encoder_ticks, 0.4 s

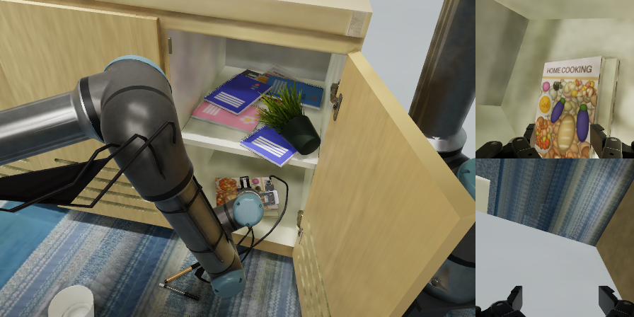R joints 15 -99 91 -91 -64 -71, 364 -852 870, 47 -2 -88, 2 100 -1, 88. L joints 9 -13 83 -182 -43 195, 442 -175 215, 76 -14 -63, -64 -14 -75, 66. Camera -326 -4 1006, 77 -13 -63, -11 -99 6
2223,920,3081,1010,1323,1240,88,2154,1895,2990,-27,1559,4270,66

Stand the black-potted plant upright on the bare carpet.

2223,920,3081,1010,1323,1240,88,2118,1705,3244,-226,1440,4005,88
